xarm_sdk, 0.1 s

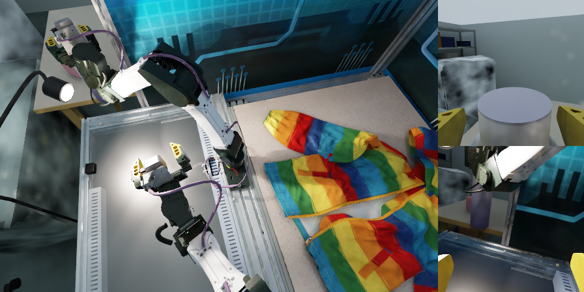R -229 300 179, -20 97 10, 97 18 19, 93. L -425 709 282, -37 90 23, 93 37 2, 75. Camera -129 -4 749, 11 45 -89, 97 -24 0
right.set_servo_cartesian([-229.3, 300.2, 179.4, 61.6, -77.7, -140.6])
right.set_gripper_position(850)
left.set_servo_cartesian([-424.9, 708.9, 282.2, 4.5, -76.9, -72.5])
left.set_gripper_position(683)

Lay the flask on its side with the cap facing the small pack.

left.set_servo_cartesian([-424.2, 711.8, 284.2, 3.3, -76.2, -71.7])
left.set_gripper_position(676)
